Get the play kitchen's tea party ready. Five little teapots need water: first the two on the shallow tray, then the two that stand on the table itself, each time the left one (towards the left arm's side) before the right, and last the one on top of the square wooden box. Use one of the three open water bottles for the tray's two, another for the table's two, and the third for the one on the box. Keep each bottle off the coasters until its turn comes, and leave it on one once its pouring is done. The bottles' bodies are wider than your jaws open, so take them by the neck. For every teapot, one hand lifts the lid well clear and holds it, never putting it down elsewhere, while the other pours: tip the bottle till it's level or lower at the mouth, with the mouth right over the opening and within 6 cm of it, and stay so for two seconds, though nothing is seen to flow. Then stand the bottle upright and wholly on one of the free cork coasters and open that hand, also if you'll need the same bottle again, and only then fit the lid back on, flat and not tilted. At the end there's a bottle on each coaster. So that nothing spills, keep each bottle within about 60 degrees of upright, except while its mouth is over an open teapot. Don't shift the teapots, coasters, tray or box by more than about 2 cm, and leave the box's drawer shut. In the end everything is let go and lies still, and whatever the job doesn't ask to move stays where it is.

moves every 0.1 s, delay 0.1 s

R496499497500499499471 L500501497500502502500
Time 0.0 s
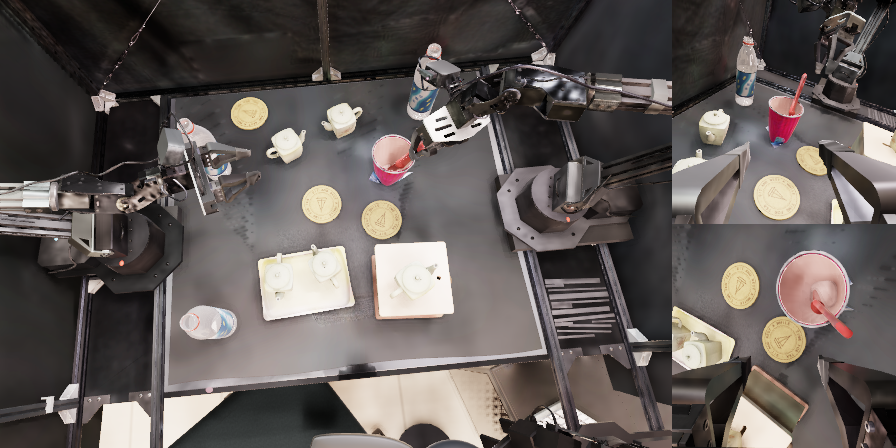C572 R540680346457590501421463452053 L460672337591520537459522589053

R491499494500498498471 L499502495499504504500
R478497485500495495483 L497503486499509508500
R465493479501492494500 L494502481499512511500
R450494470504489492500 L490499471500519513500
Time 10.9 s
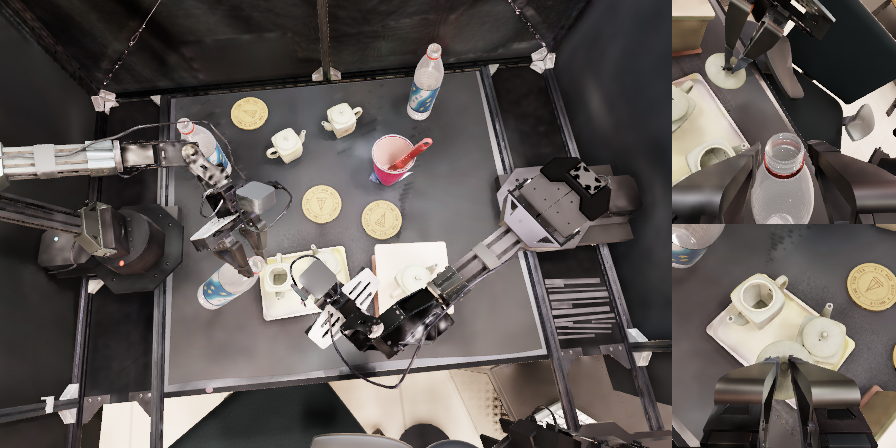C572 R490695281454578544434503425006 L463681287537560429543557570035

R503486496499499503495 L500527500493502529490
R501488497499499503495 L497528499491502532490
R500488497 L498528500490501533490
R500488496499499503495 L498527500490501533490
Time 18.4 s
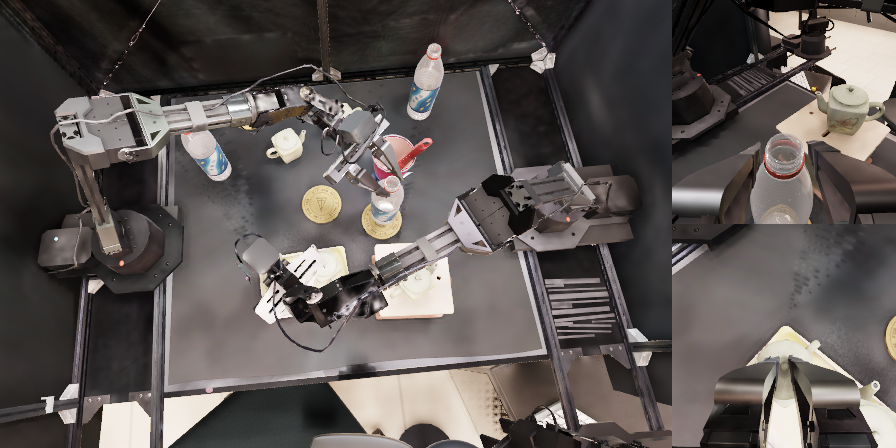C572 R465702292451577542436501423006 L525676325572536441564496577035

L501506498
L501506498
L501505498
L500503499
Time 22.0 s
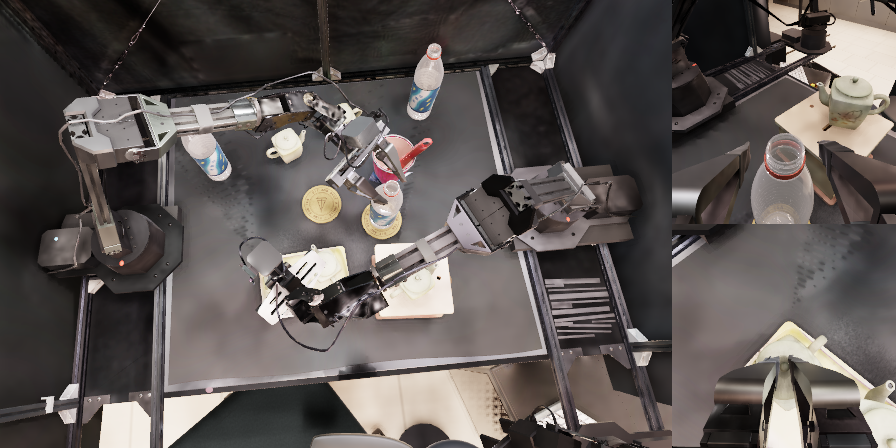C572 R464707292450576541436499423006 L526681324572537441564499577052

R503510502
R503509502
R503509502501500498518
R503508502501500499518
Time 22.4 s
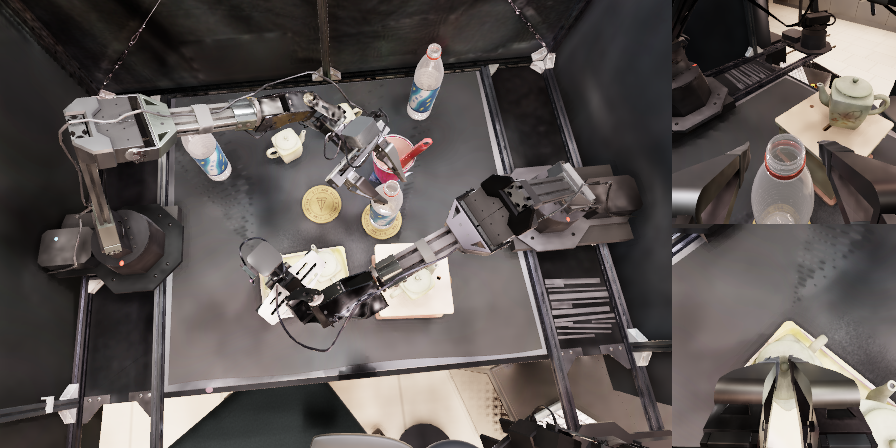C572 R464708292450576541436499423008 L526680324572537441564499577052

R502506502501500499514
R502504501
R501502501
hold
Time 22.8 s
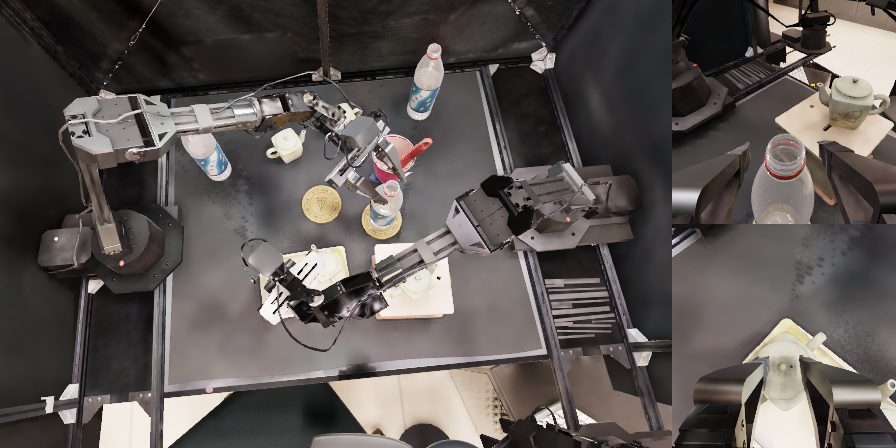C572 R465710292451576542436500423023 L526680324572537441564499577052

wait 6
R500495500
R500489500
R499479500
R498470498
R500466499497501502500
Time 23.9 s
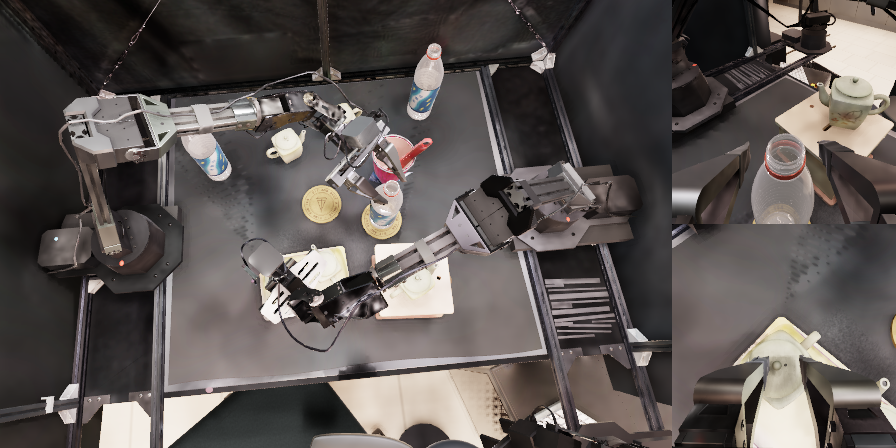C572 R466709293452577543436503423023 L526680324572537441564499577052

R503467499496502501500
R513466501492505499500
R522466503489508497500
R536472507486512493500
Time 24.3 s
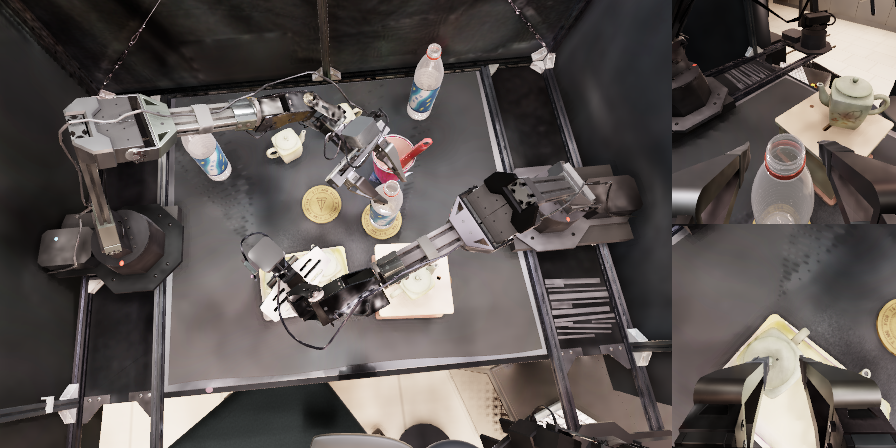C572 R469704293457580541433503426023 L526680324572537441564499577052

R547480509484514490500
R547489508485514490500
R542494507487513491500
R530500504490509494500
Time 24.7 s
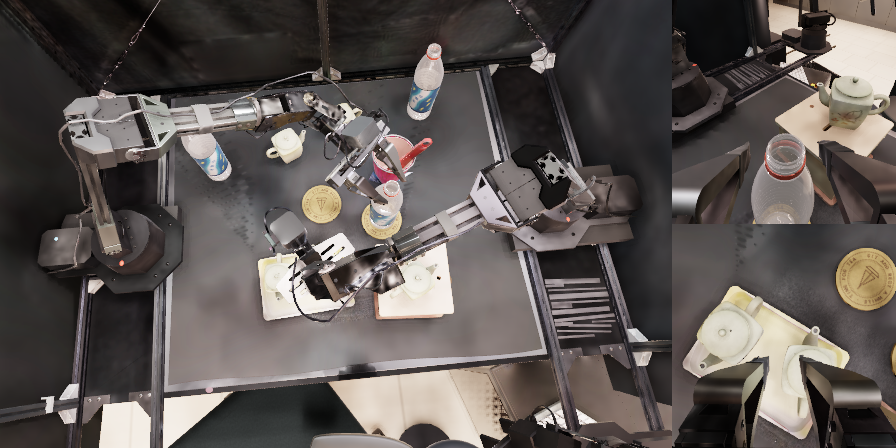C572 R484701297475591534422502437023 L526680324572537441564499577052

R520503502493506497500
R510506500496503499500
R504507498
R501501497
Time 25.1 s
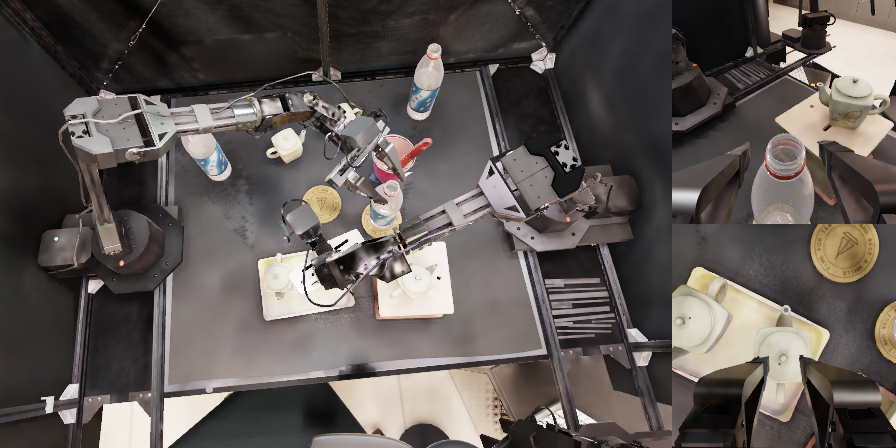C572 R491705298482594530418503442023 L526680324572537441564499577052

R500497497
R500495498
R500495498
R500494498
R500494498
R500495498
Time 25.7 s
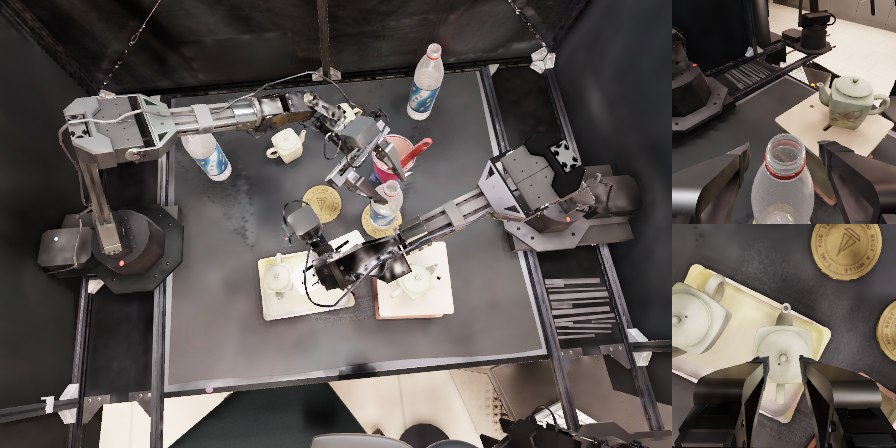C572 R491706298482594529418503442023 L526680324572537441564499577052

R499495499
R500496499
R500497499
R500498499
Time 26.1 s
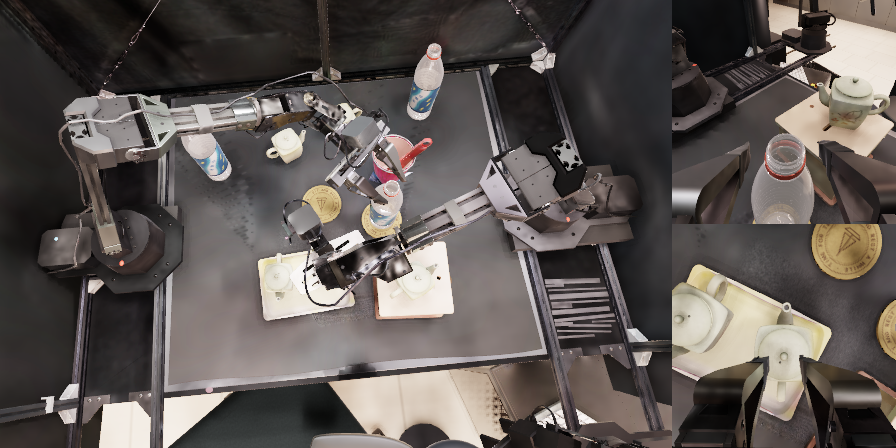C572 R491705298482594529418502443023 L526680324572537441564499577052

hold
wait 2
R499505500
R499509501
R500514500
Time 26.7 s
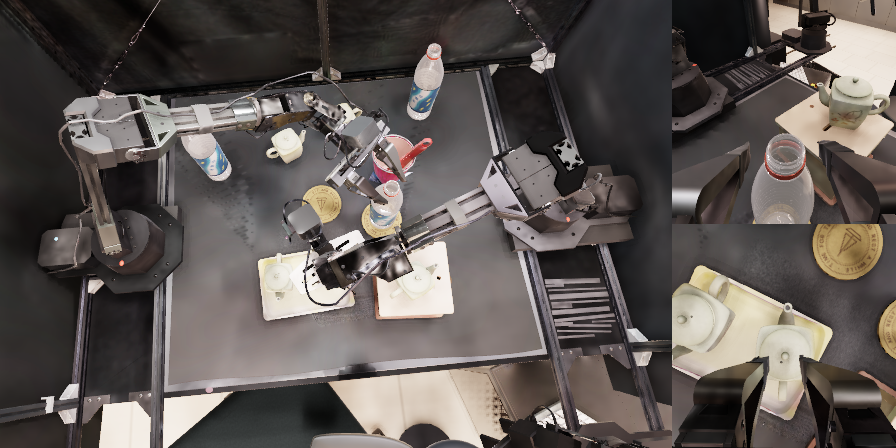C572 R491705298481594528418501443023 L526680324572537441564499577052

R500517500
R500517501
R501518501
R501516501
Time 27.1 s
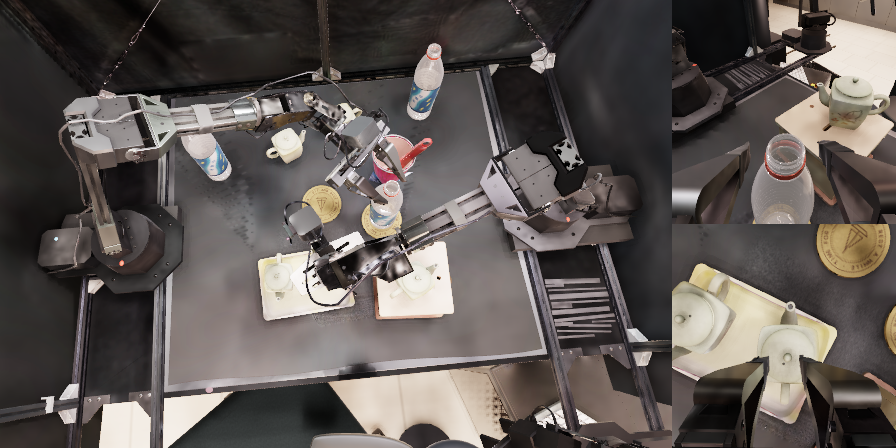C572 R490707297480594528418499443023 L526680324572537441564499577052

R501513501
R502512502
R502512501
R501512501
R501512501
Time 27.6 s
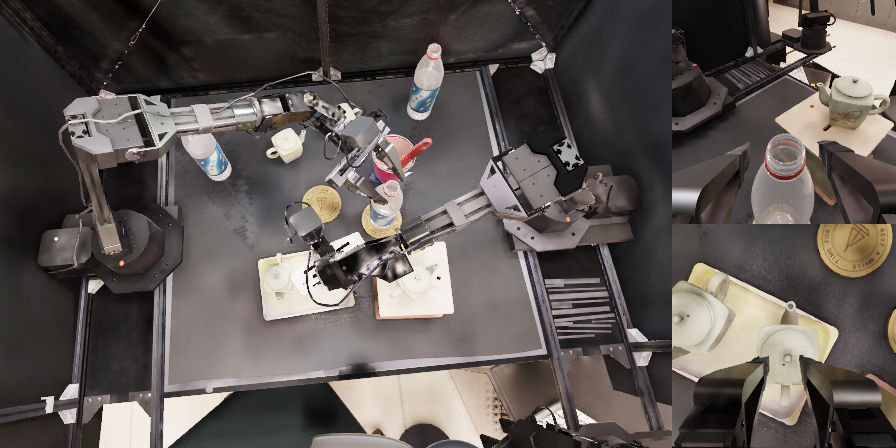C572 R490708297480594528418499443023 L526680324572537441564499577052

R501508501
R501505501
R500503501
R500502500
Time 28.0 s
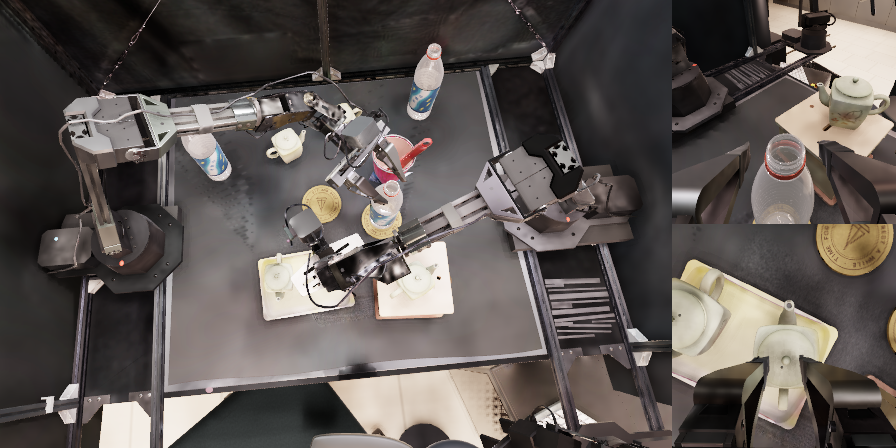C572 R491711298481594528418501443023 L526680324572537441564499577052

hold
hold
hold
hold
R499499500500500501477 L500500500499500500460
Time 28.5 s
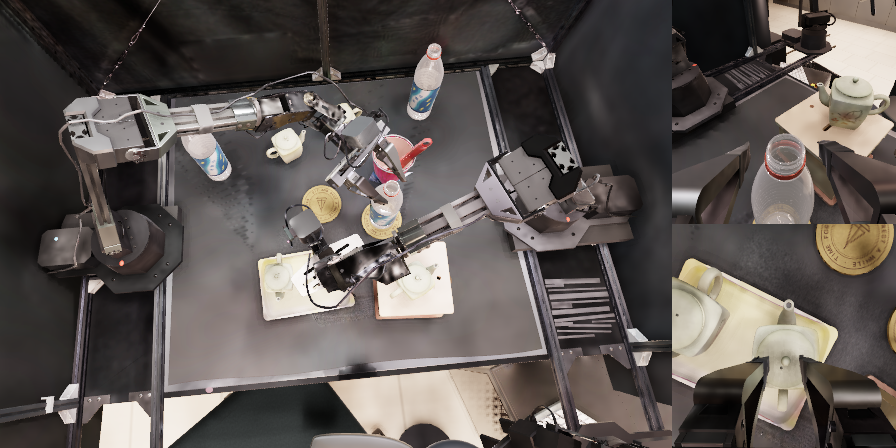C572 R491711298482594529418501443023 L526680324572537441564499577052

R500500500500500501477 L500501500500500500460
R500500500500500501489 L500500501500500500461
R501500500500500500494 L499501500500500500466
R501500500500499500494 L499500500500500500466
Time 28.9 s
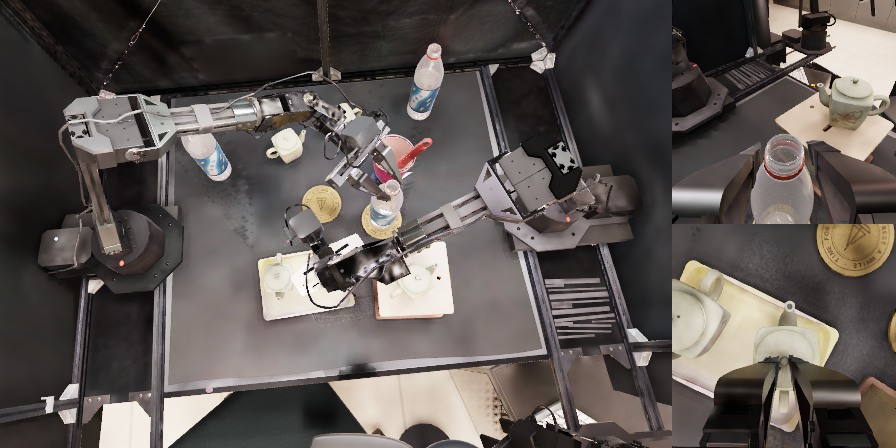C572 R490711298481594529418501443006 L526680324572537441564499577035

R501500500500499500494 L500501500500500500466
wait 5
R501495500
R501490500
R500479499
R499469499
R504458499
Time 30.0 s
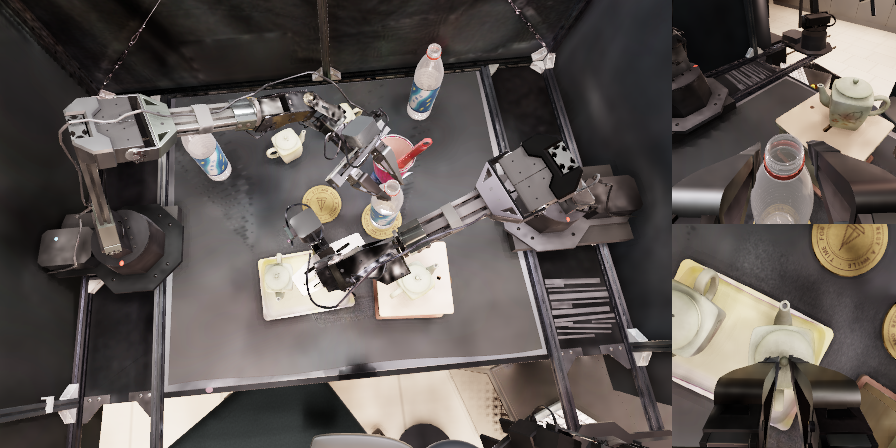C572 R491710298483594530418503443006 L526680324572537441564499577035

R509451501500499502494
R525443504502498503494
R540440506504498502494
R556443507504497502494 L499496500
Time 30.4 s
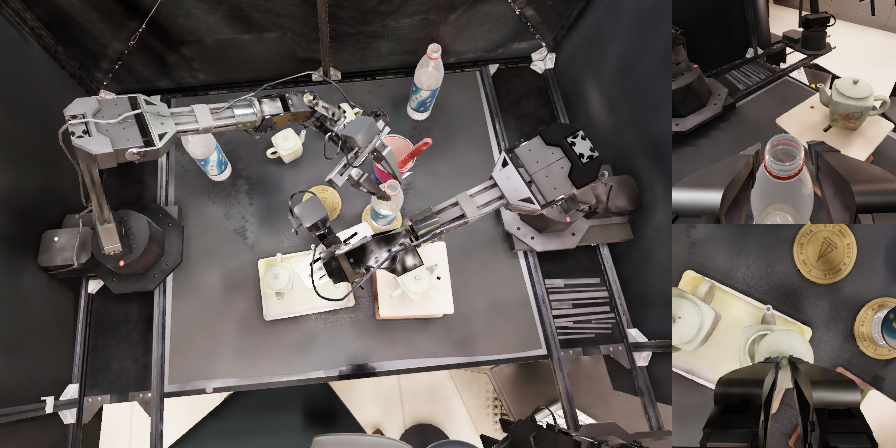C572 R497697301483593532418505443006 L526680324572537441564499577035

R566449508504496502494 L499491500
R572459510502497502494 L500482499
R575468511501498503494 L500472499
R576484511499499502494 L498469498502499501490
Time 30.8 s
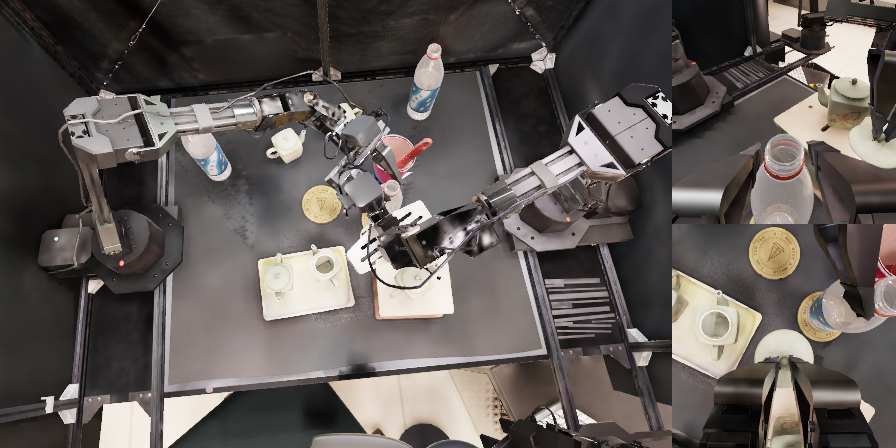C572 R519681305481592535419506441006 L526680324571538441564501577035

R576495509497500501494 L496468497505498502490
R566506507496500500494 L490473491509495506490
R556511504495501500494 L485475486512493509490
R538512502496501499494 L475480479516488512490
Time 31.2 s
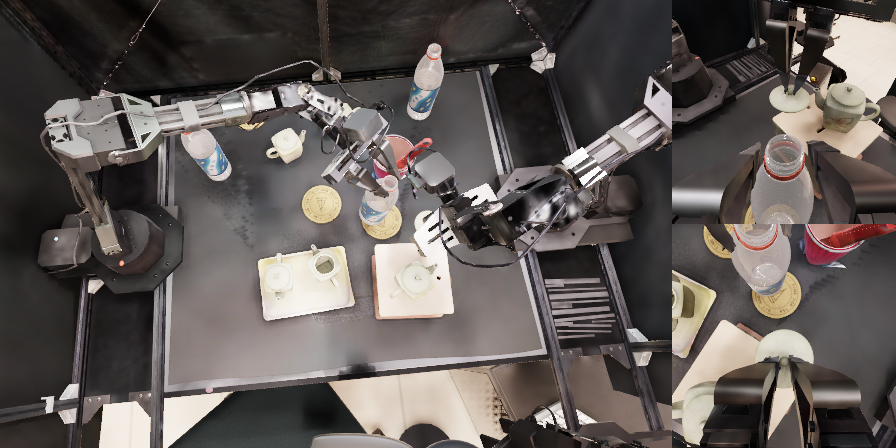C572 R543679310480593532418502442006 L524674323570546446560503580035

R525510500497500499494 L468486476519484514490
R508508501 L463490474521483510490
R498507501 L461493475521484507490
R482510507502500498494 L462496477520486502490
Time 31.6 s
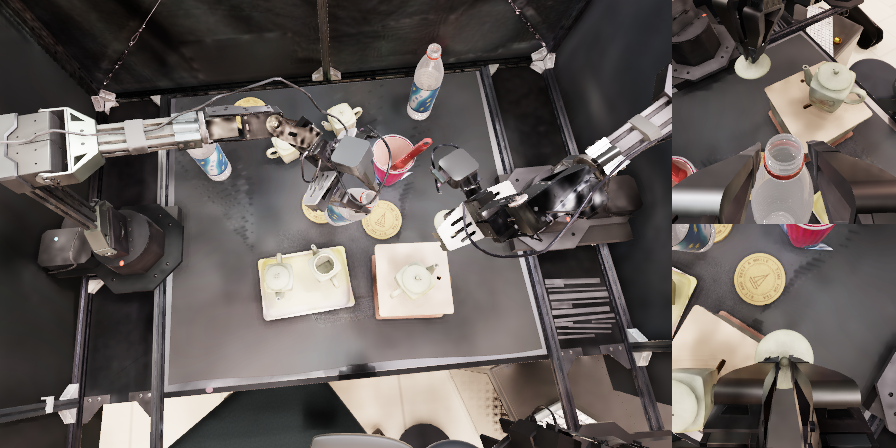C572 R551681311480594529418499443006 L512671314568567470543496590035

R471514513502500497494 L464499478520488500490
R456517520 L466505478519492499490
R446518523 L468509477519495499490
R448517522 L474516481519496502490
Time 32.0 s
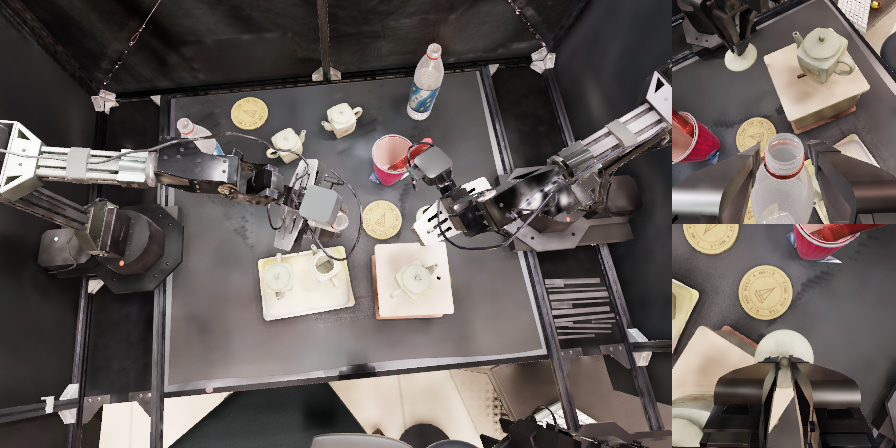C572 R541686316482594530418502443006 L499672306568574495529479593035

R454516520499500501494 L480519484519497505490
R466511513 L486526491522499511490
R475507508 L491532496525500517490
R486503503 L496534502528500522490
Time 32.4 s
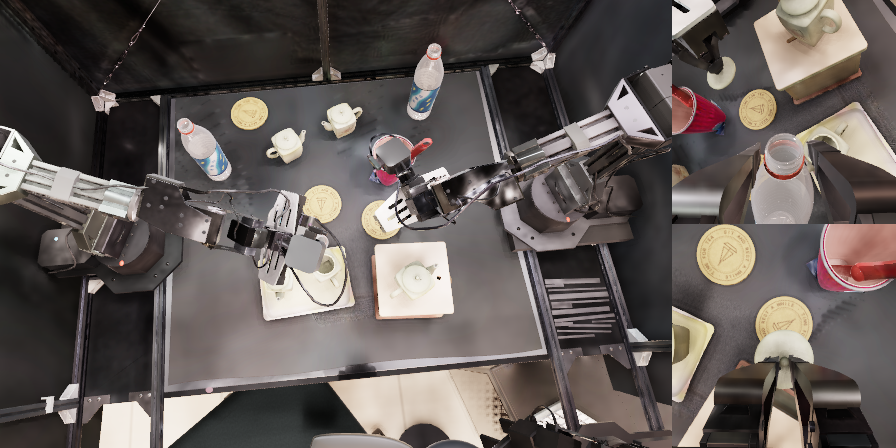C572 R528692323482594529417502444006 L491680300559579515529462588035

R491501499 L501530505528500523490
R494500498 L503528505528500524490
R495499498 L503528505528501524490
R496500499 L503527504528501524490
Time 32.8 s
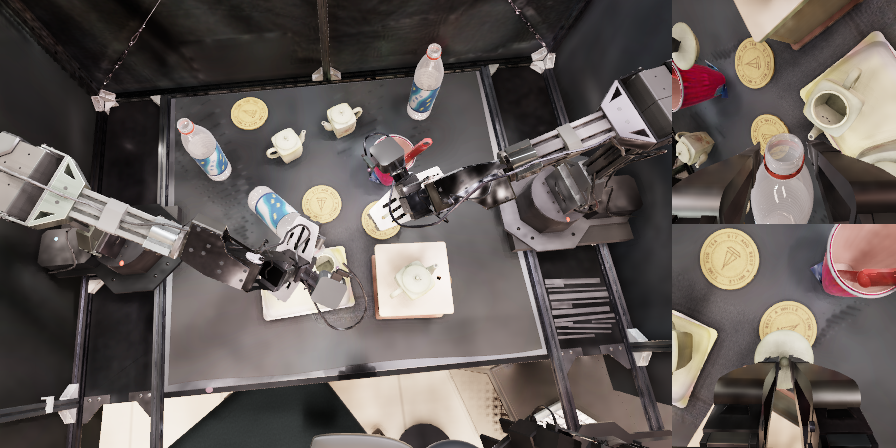C572 R526692323482594529417501444006 L488693301533585541544448573035

R496500499 L503526503528501524490
R497499499 L505521503524500520490
R497499499 L505517503521500516490
L506509502515501510490
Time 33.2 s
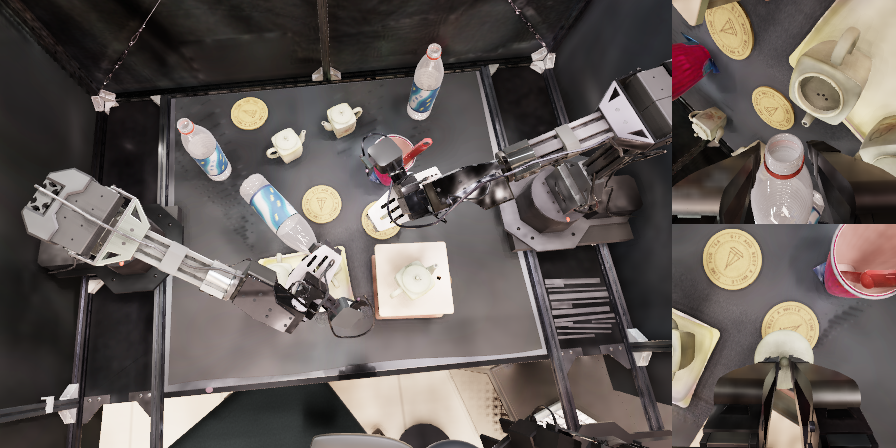C572 R525692323481594529418501443006 L487703302508576565562445556035

L506504502511501506490
L506499501506501501490
L506496501504501499490
L507495501502501497490
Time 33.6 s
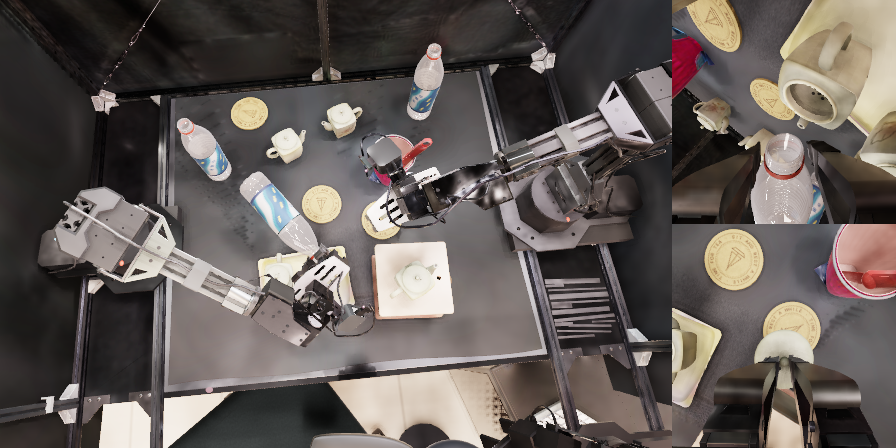C572 R525692323481594529418501443006 L487706302501569572567446551035

L507495500502501497490
L507495500502501497490
L507495500502501497490
L505496500
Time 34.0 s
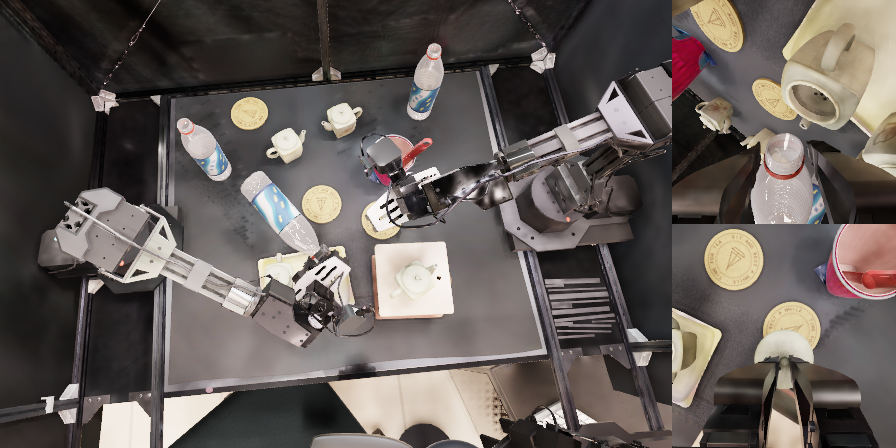C572 R525692323481594529418501443006 L488706302502568573567445549035

L503497500
hold
hold
hold
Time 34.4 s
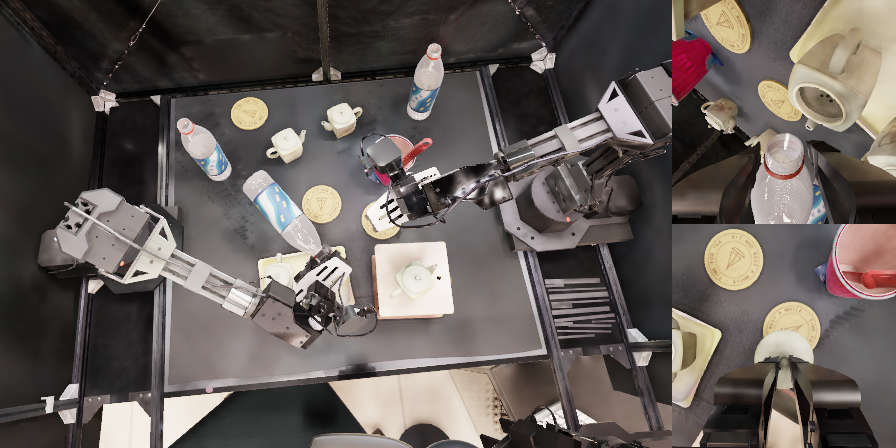C572 R525692323481594529418501443006 L489705302504568574567444549035

hold
hold
hold
hold
hold
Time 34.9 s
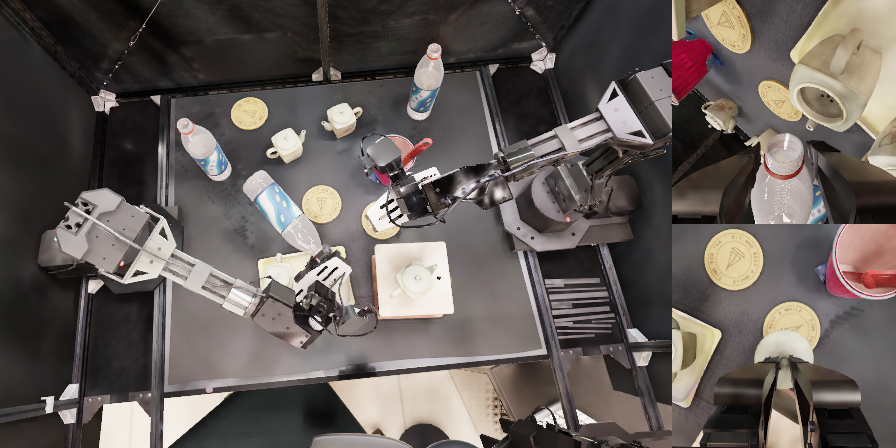C572 R525692323481594529418501443006 L489705302504568574567444549035

hold
hold
hold
hold
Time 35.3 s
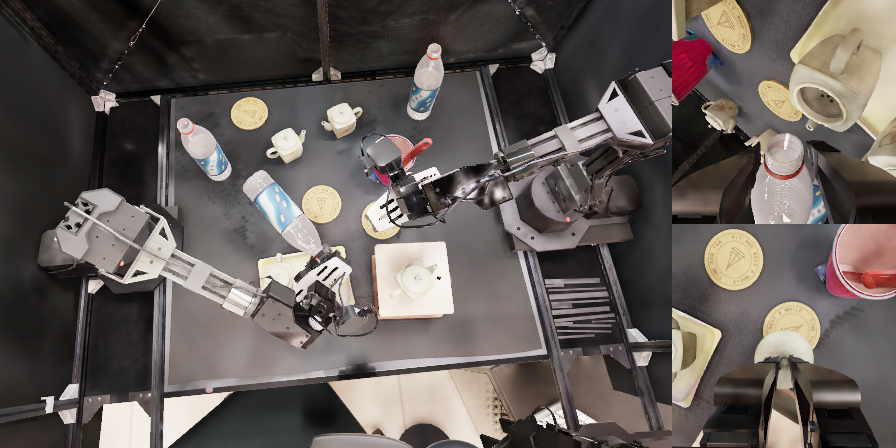C572 R525692323481594529418501443006 L489705302504568574567444549035

hold
hold
hold
hold
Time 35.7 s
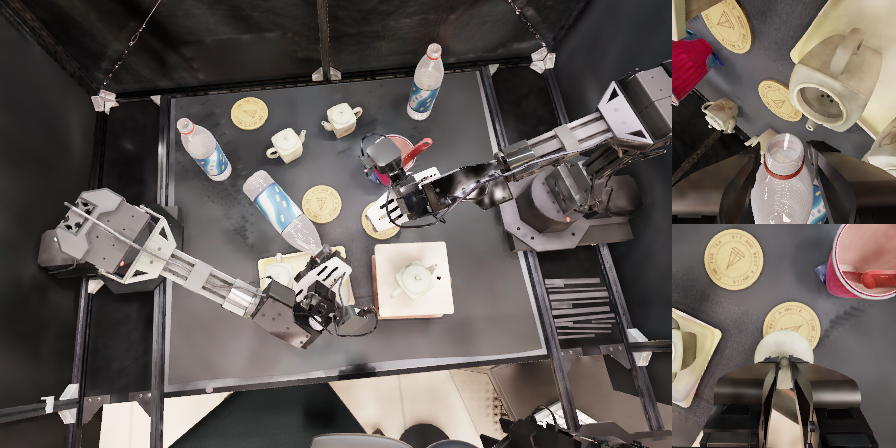C572 R525692323481594529418501443006 L489705302504568574567444549035

hold
hold
hold
hold
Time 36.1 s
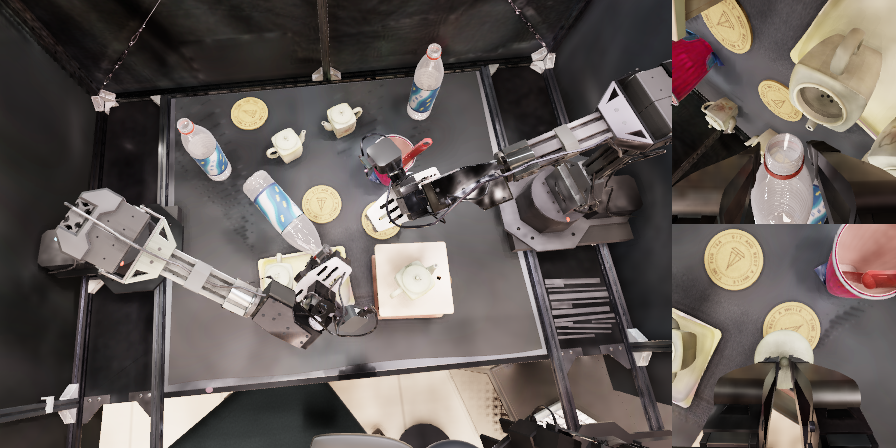C572 R525692323481594529418501443006 L489705302504568574567444549035

L500498500497499498490
R501501500 L500494499495499496490
L499486499490499490490
L497478501485498485490
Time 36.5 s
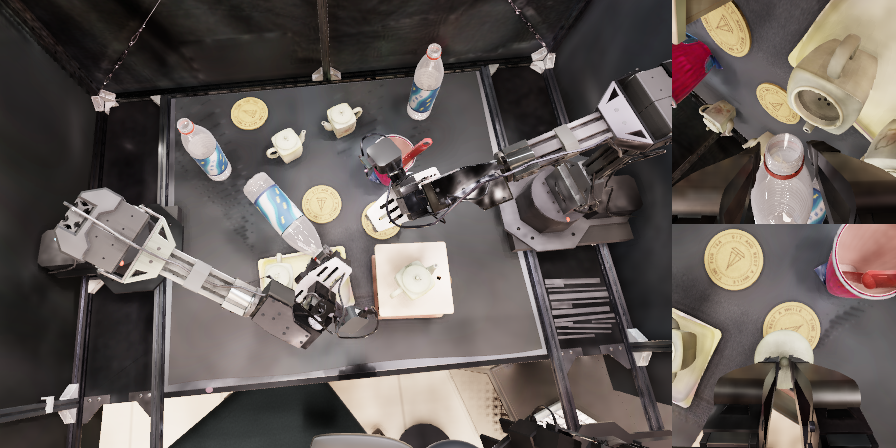C572 R525692323481594529418501443006 L489705301505570571565444551035

L498471501478498479490
L500468502475499475490
L501465502473499473490
L500465501472499472490
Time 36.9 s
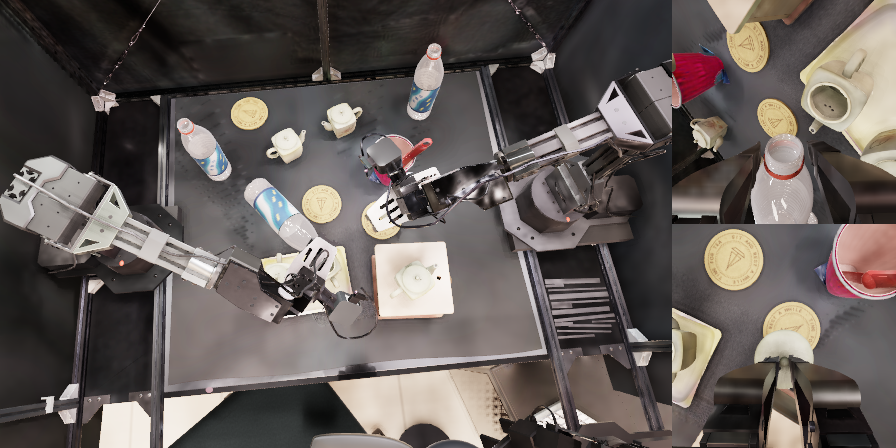C572 R525692323481594529418501443006 L490696300524582552550443566035

L501467499473500474490
L503469498475501476490
L501476500480500480490
L497483502483498485490
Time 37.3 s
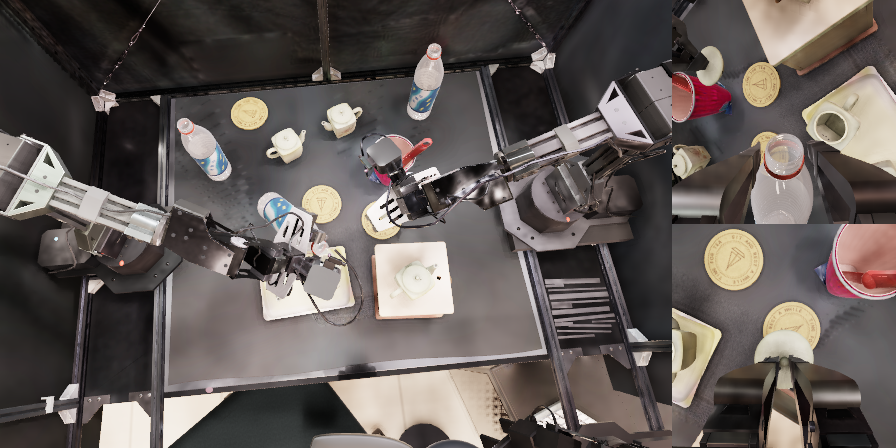C572 R525692323481594529418501443006 L491684300550582526534453582035

L485491510484493490490
L476496517484488493490
R495500497 L464497531485481496490
R490500494 L456497541486477497490
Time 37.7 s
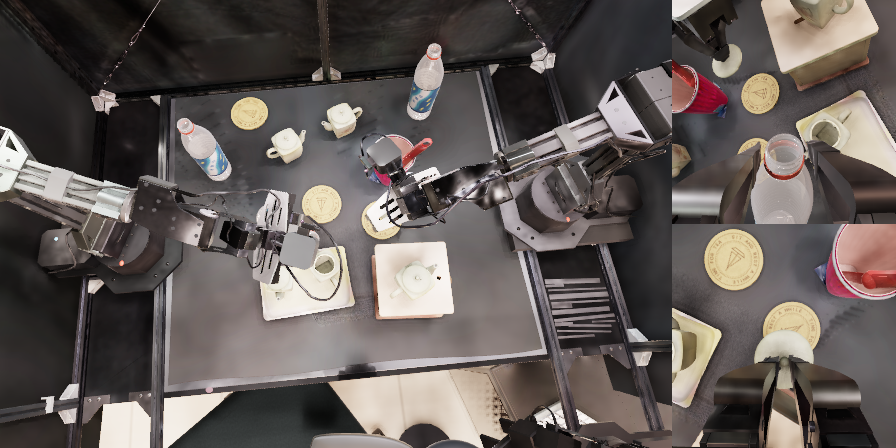C572 R525692323481594529418501443006 L486680303559579517519466592035

R475499484500500499494 L455495552488470497490
R463498475500500498494 L459493558490466497490
R447500462 L466492559493464497490
R438502452 L471491560495463496490
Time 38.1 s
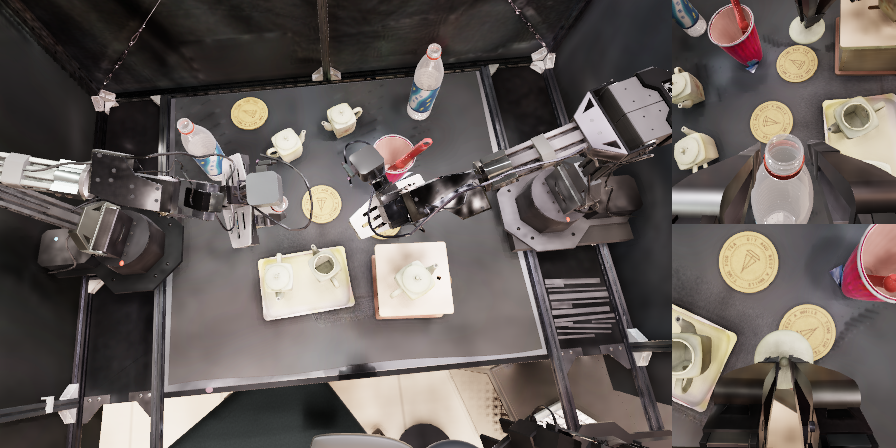C572 R516693318483594530417503444006 L471675320556578527481481596035

R439506452 L475490559497463495490
R445508456499499502494 L478489559498463495490
R459512465499499503494 L481486559500463494490
R469514473499500504494 L483483559502463492490
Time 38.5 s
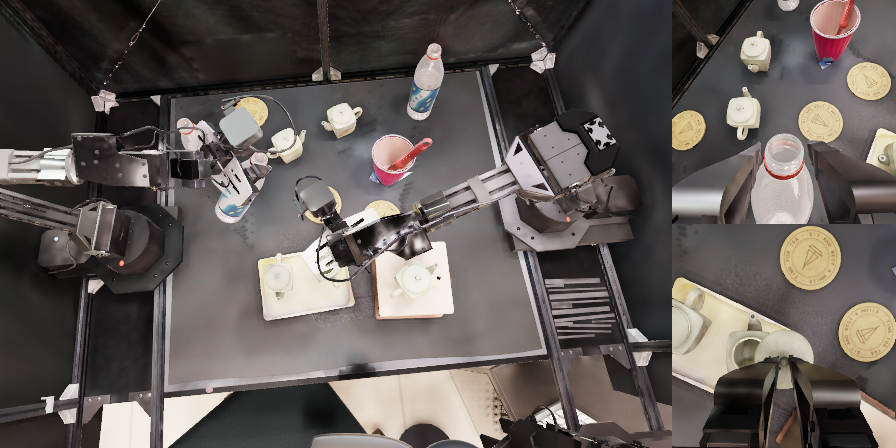C572 R496696304484594530418504443006 L462670340545576547438489578035

R482513483499500503494 L483484560504464492490
R492511490 L483484561506464492490
R496504493 L482486562508464493490
R499500495 L481486564510464494490
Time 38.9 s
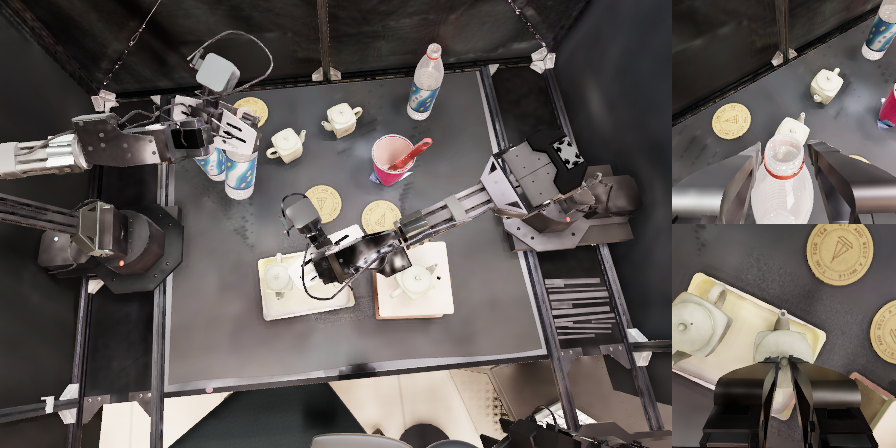C572 R490702299482594529418502443006 L455664360528569567409497541035

R500498496 L479490567514466497490
R501497496 L476494570516466500490
R501498496 L475504569517468503490
R501498496 L476512567518470505490
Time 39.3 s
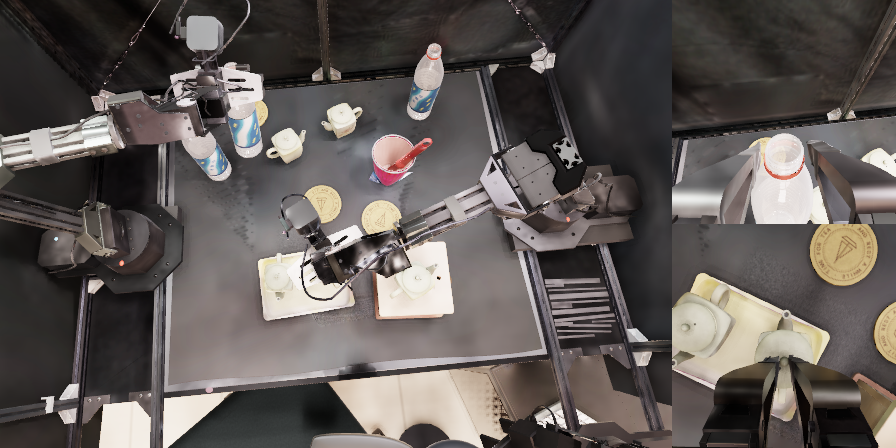C572 R490703299482594529418501443006 L448660383499556583400500498035

R501498496 L480521557516475506490
R501498497 L483526548513480505490
R501498499 L489529533509488504490
L493531522506493504490
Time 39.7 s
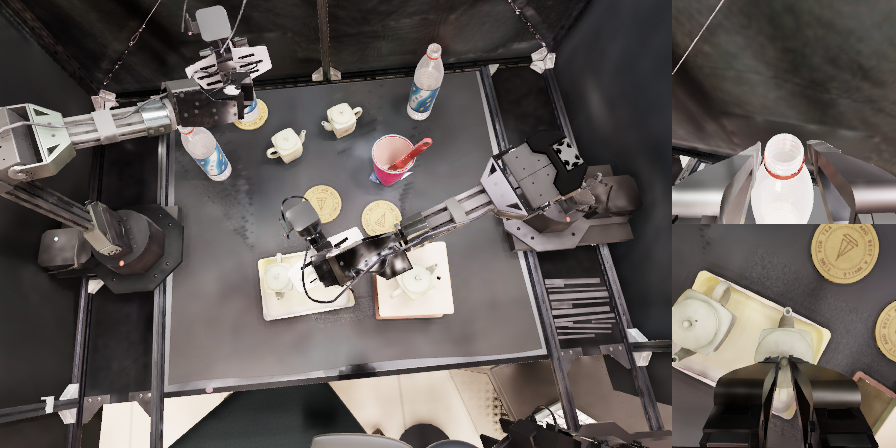C572 R490703298482594529418501443006 L441668401472541587405500469035

L497527511503498503490
R500498500 L497526504500499504490
R500498500 L496517501499500503490
R500498500 L496511501499500503490
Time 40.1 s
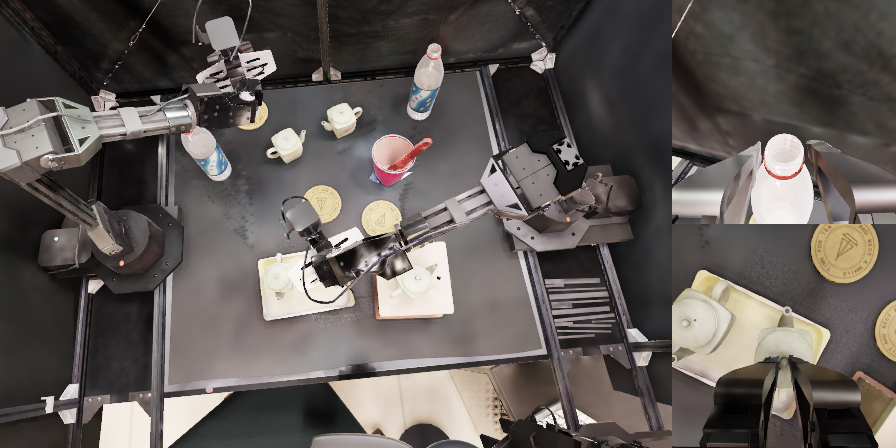C572 R490703298482594529418501443006 L440675405468537587406502465034

R500497500 L496506501
R499497500 L496506501499500503490
R499497500 L495505501500500503490
R499497500 L495506501499500503490
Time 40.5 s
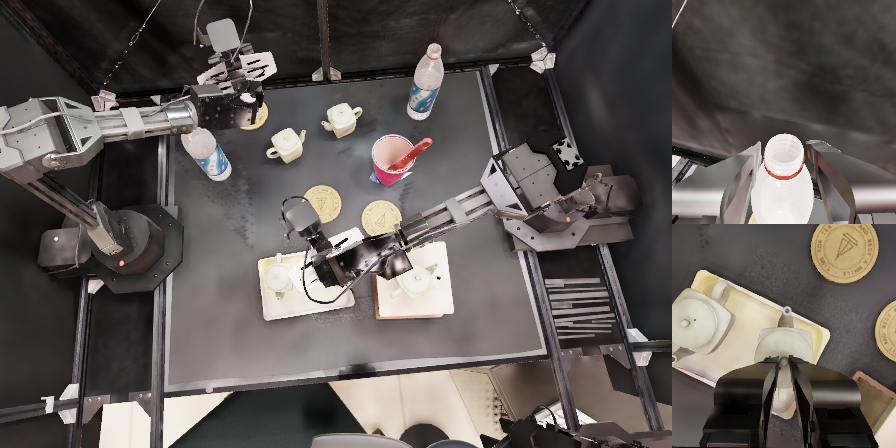C572 R490703298482594529418501443006 L440676405468537587406501465034

R499498500 L496504500
R499497500 L498502500
hold
hold
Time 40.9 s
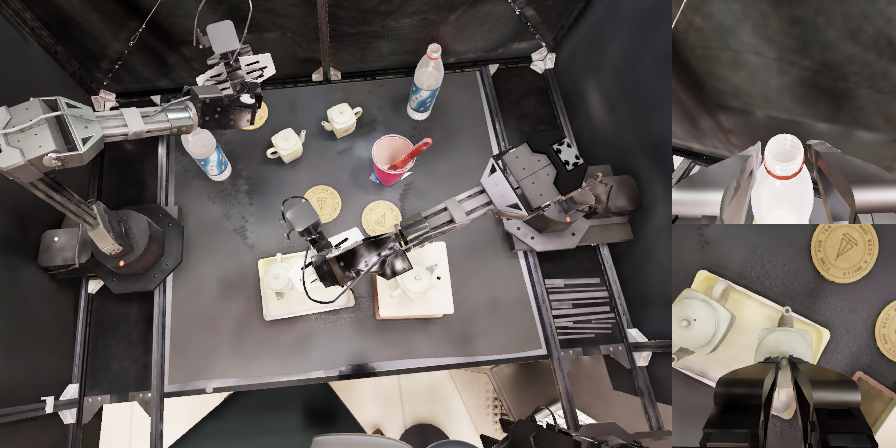C572 R490703298482594529418501443006 L439677405467537587406500465034

hold
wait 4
L501503501
L501506501
L501508501
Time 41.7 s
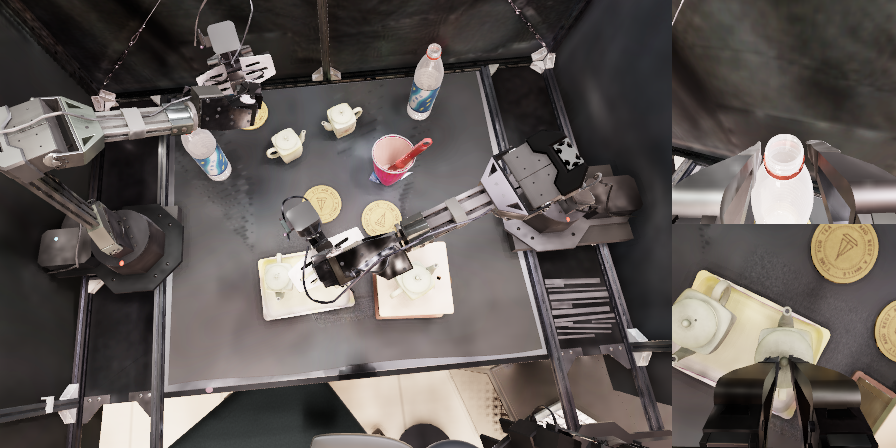C572 R490703298482594529418501443006 L439678405467537587406499465034

L500507501
L500504501
L500503501
hold
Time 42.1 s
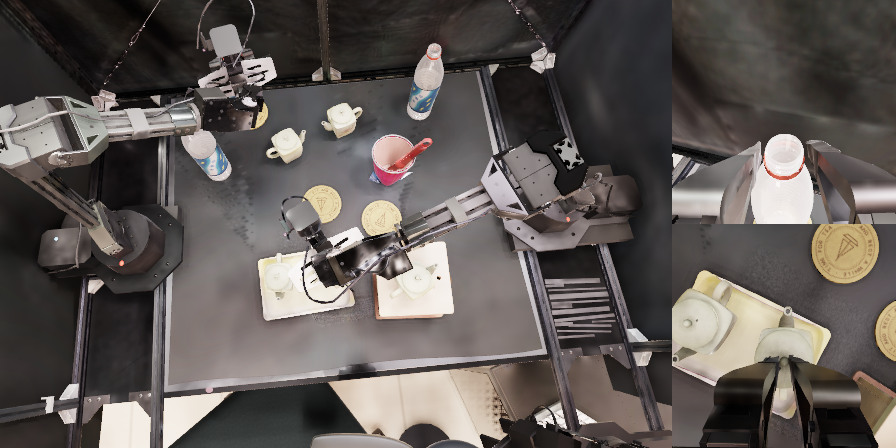C572 R490702298481594529418501443006 L439680405467537587406498465034

hold
L500500500501500500520
L500500500501500500520
L500500500500500500517
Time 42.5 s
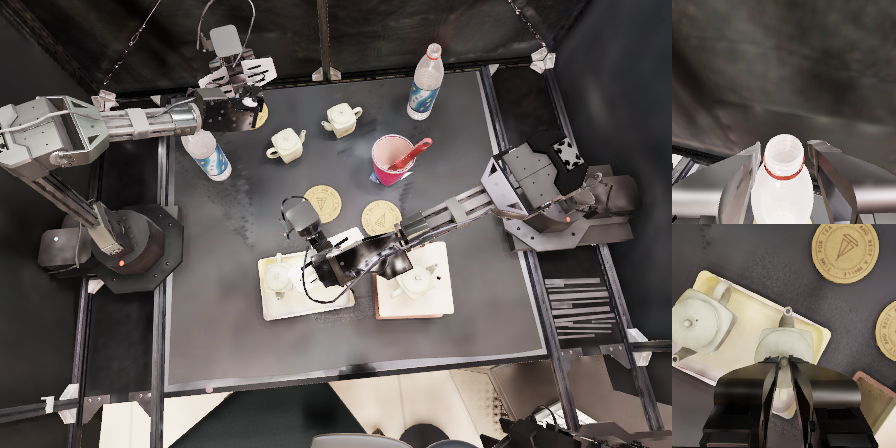C572 R490702298481594529418501443006 L439680406467537587406498465043

hold
hold
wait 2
R501506501
R503513501
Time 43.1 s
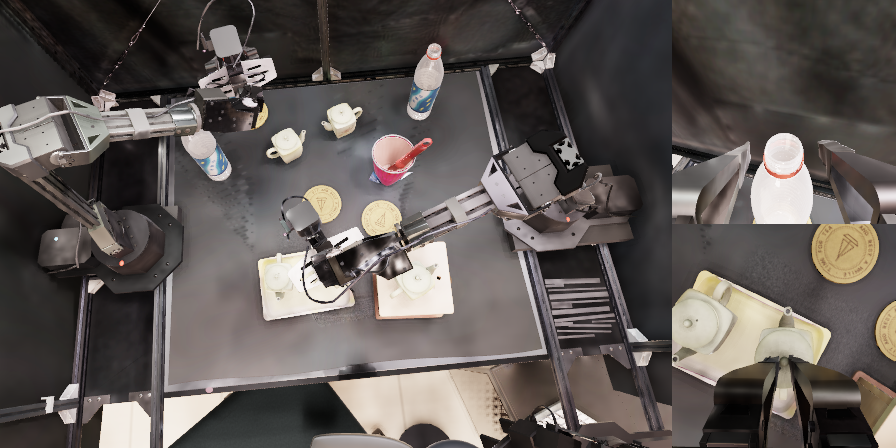C572 R490702298481594528418501443006 L439680406467537587406498465052

R504517502
R506520502
R506516502
R505513503
